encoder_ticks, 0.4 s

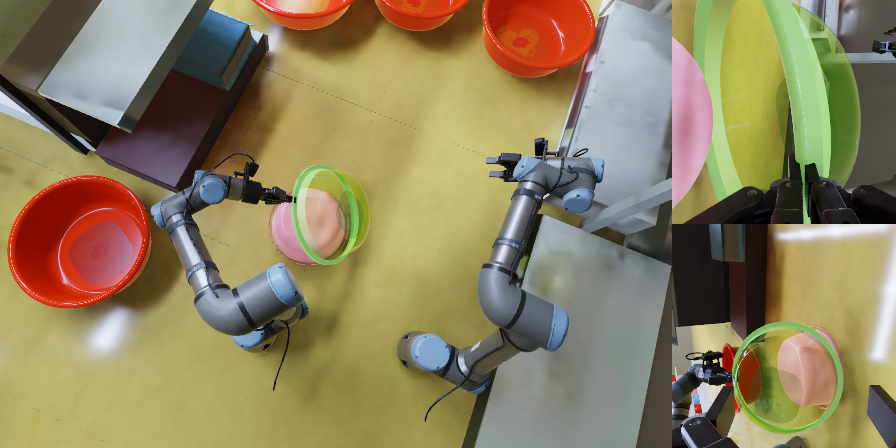R joints -109 -112 -68 -111 151 -24, 597 -409 410, 12 88 -47, -7 -46 -89, 87. L joints -53 -91 -107 -129 39 63, 439 214 306, 5 -94 -34, 1 -34 94, 4. Camera -17 72 1676, 27 -1 -96, 11 -99 4
806,774,1277,788,3762,1774,87,1447,1009,836,577,2493,2760,4

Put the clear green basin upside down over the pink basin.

806,774,1277,788,3762,1774,88,1523,890,791,696,2557,2818,0
